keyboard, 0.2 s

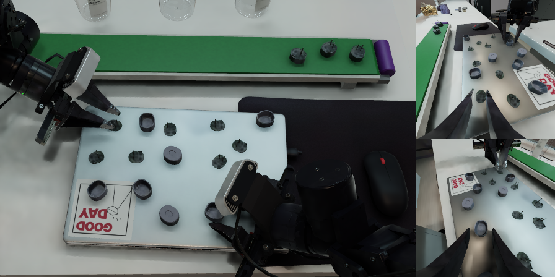R 56 681 257, -74 57 36, 44 1 90, 42. L -118 679 410, 86 46 -22, -25 -1 -97, 24. Camera 724, 4 87 49, 100 -5 0

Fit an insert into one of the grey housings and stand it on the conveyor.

R> a2 f3 w1 x1 L> d3 f3 s1 x1
